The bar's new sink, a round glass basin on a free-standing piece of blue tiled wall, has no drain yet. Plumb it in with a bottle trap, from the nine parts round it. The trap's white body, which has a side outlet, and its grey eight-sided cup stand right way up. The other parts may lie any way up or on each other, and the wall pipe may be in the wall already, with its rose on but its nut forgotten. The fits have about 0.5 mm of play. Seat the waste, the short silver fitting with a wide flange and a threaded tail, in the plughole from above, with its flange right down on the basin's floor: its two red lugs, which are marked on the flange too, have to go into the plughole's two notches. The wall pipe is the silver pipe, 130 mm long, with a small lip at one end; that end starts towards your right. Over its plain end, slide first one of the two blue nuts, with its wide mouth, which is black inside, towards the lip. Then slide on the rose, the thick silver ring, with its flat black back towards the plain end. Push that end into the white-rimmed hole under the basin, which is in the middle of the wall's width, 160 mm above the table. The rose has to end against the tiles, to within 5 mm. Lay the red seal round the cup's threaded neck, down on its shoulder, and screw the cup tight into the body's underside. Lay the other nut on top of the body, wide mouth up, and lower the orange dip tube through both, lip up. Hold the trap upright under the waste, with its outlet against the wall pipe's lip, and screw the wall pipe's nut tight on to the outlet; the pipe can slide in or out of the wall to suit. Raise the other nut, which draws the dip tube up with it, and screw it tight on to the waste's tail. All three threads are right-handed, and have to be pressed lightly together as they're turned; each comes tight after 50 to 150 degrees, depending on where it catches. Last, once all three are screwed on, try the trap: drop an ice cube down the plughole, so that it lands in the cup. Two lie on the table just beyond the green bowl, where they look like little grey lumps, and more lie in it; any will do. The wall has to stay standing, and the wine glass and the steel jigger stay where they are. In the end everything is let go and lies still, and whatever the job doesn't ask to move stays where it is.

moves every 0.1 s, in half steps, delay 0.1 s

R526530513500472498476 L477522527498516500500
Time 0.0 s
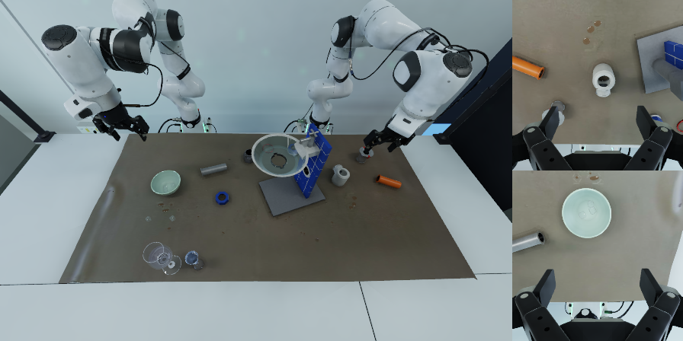C554 R389639382497600508400497497088e397586494 L613648382498600510400498495087e605588495

R551562527500446496476 L451544552496532502500
R577590538497424494478 L432564576494546503500
R591604554497414494495 L420572595492550503500
R592604568497410492500 L417572608491552505500
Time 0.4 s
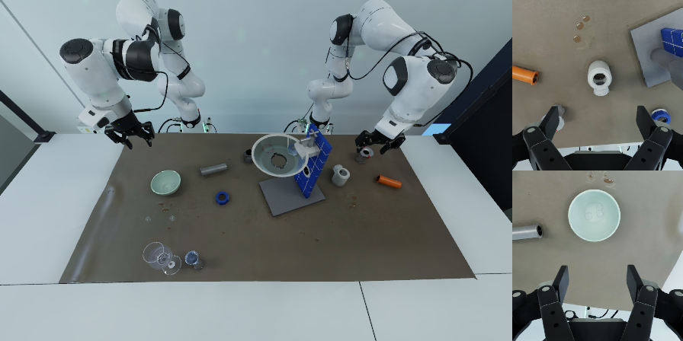C554 R396648382496600508404499472064e398586496 L607654386498599511401497510087e604587499

R589600577495408492500 L418572614491554505500
R587596577495408492500 L422572613489554505500
R587596577495408492500 L424572611489554505500
R587596575495408492500 L423574607489554505500
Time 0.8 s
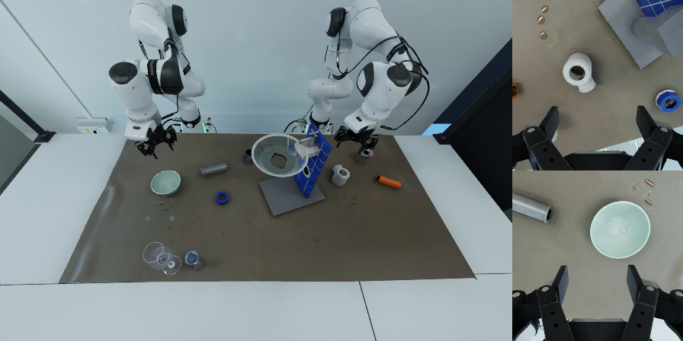C554 R409664388495600507427501432064e399585503 L594665400499600510407496536087e601586513

R587596573495408492500 L423574605489554505500
R586596571495408492500 L423572603489554505500
R586596569495408492500 L423572601488554503500
R584592567497410492500 L423570601488554503500
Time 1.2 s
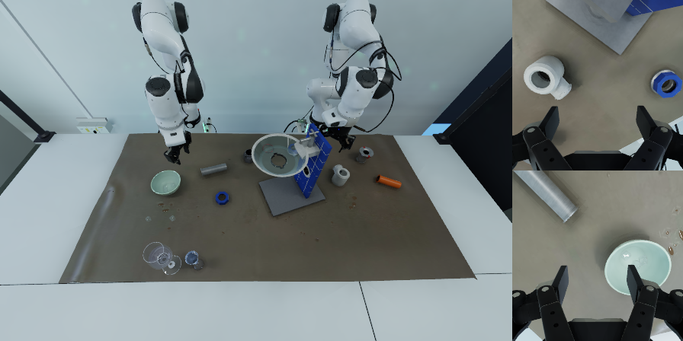C554 R423680395495600504466502406064e400585507 L582676413500600508420495560087e601586525

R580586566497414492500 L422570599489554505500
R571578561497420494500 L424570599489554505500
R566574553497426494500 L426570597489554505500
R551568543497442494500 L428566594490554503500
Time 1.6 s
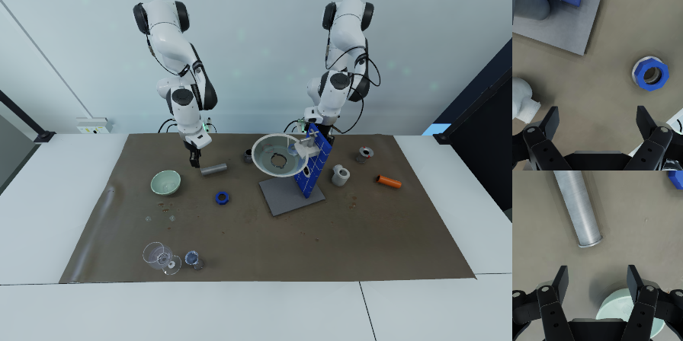C554 R435694402495600501510502400064e401585508 L570688427501600506439496579087e602587534

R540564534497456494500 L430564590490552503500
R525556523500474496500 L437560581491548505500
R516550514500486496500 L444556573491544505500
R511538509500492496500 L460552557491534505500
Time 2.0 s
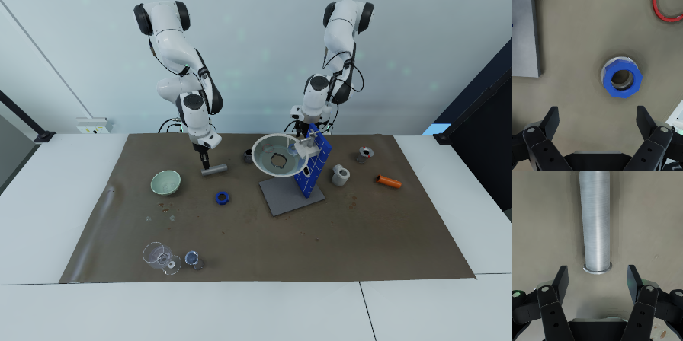C554 R440703407496600499530501405064e401585507 L559698439502600504462497592087e605588538

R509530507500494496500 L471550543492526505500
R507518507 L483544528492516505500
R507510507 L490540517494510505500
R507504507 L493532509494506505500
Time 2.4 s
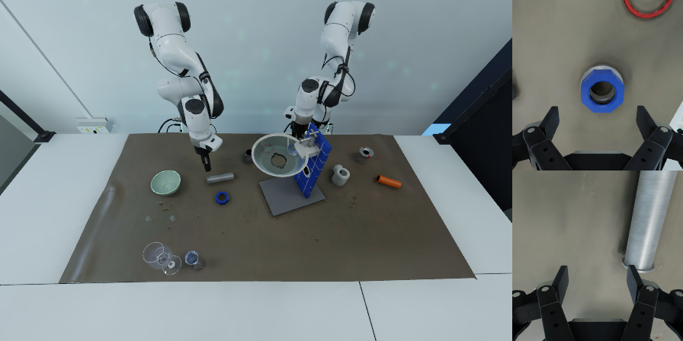C554 R440708407496600499532501405064e402585505 L555706445502600502473499596087e606589539

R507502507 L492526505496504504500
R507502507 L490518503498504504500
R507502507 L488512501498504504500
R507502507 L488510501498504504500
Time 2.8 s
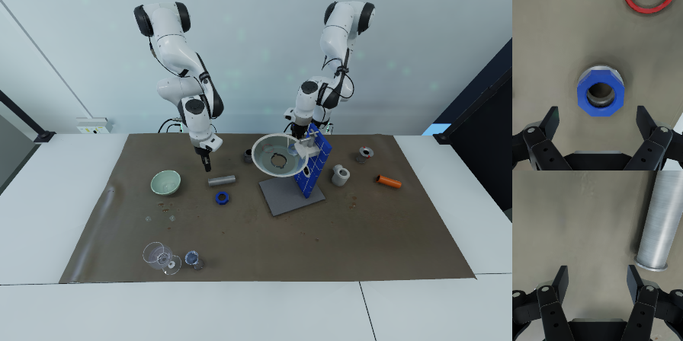C554 R440708407496600499533500405064e402585505 L556709446502600500474500597087e606589539

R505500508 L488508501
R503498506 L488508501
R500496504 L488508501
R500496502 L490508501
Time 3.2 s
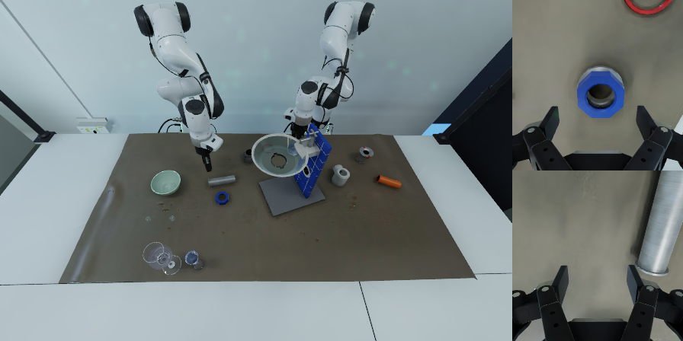C554 R441708408497600499533500406064e402585505 L555709446502600500475500597087e606589539

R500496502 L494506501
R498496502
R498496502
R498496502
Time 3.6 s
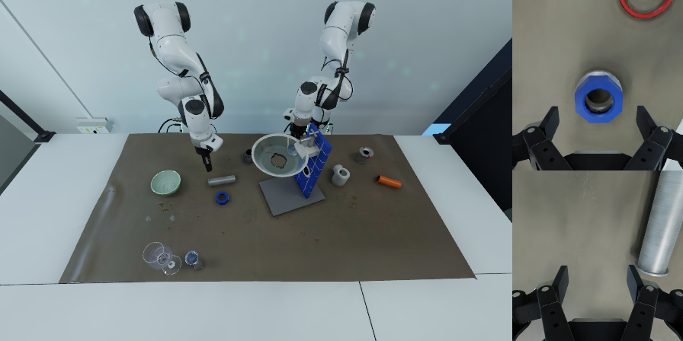C554 R441708408497600499533500406064e402585505 L554710446501600500476500597087e606588538

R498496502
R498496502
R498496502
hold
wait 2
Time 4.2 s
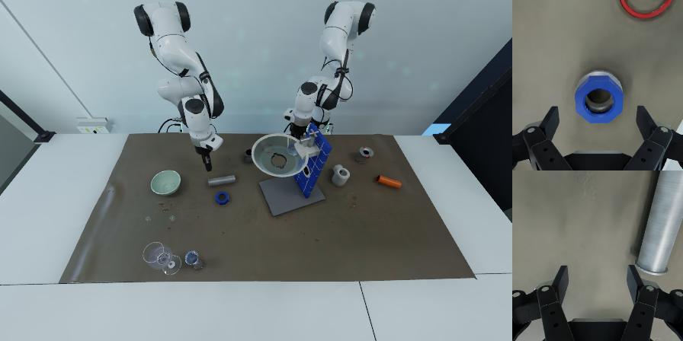C554 R441708408497600499533500406064e402585506 L554710446500600500476500597087e606588538

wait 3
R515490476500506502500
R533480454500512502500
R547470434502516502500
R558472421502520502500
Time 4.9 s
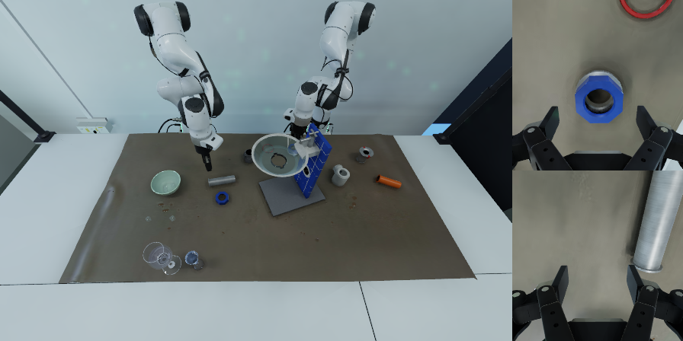C554 R442705406498600498532498405064e402585505 L554710446500600500476500597087e606588538

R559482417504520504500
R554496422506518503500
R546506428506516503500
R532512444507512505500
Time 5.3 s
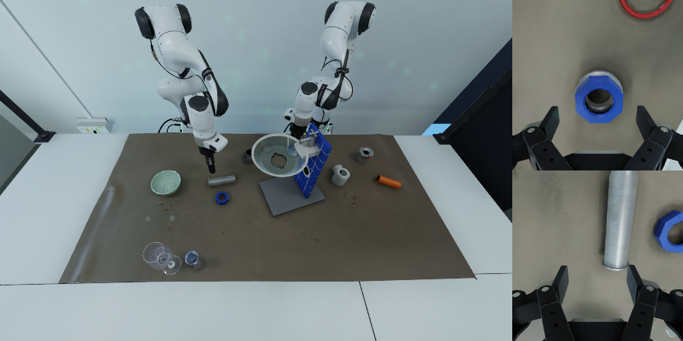C554 R449699398499600497525498403064e404586500 L554710446500600500476500597087e606588538

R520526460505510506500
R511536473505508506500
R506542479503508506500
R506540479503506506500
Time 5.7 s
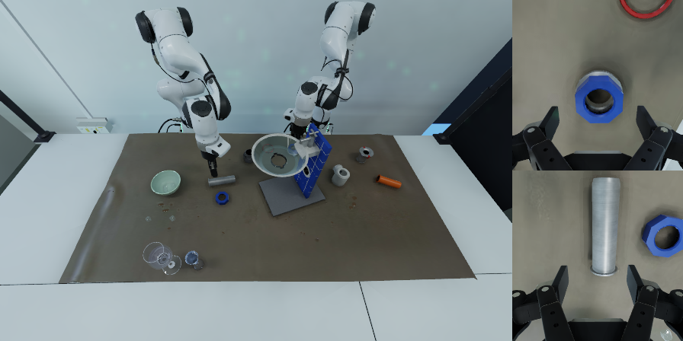C554 R452701394499600499523499403064e406587495 L554710446500600500476500597087e606588538

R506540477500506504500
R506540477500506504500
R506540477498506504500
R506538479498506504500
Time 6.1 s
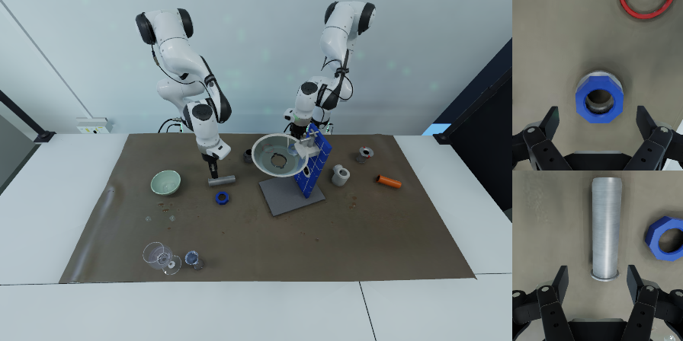C554 R452703394499600500523500403064e407587493 L554710446500600500476500597087e606588538

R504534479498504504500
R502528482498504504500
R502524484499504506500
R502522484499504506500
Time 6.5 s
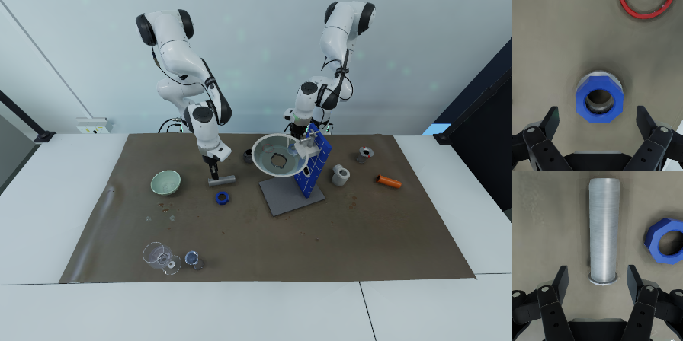C554 R452705394499600500522500403064e407588492 L554710446500600500476500597087e606588538

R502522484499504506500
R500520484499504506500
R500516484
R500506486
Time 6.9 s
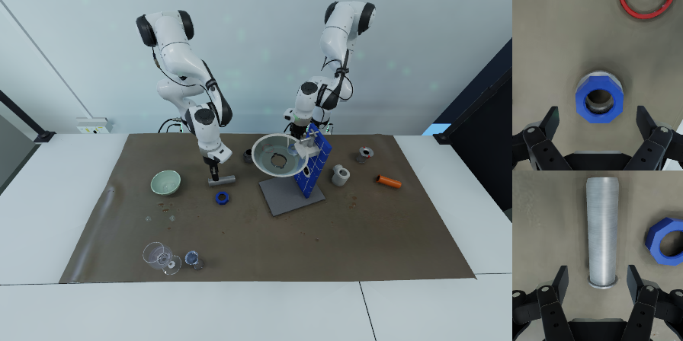C554 R453708393497600500521500402064e408588490 L554710446500600500476500597087e606588538

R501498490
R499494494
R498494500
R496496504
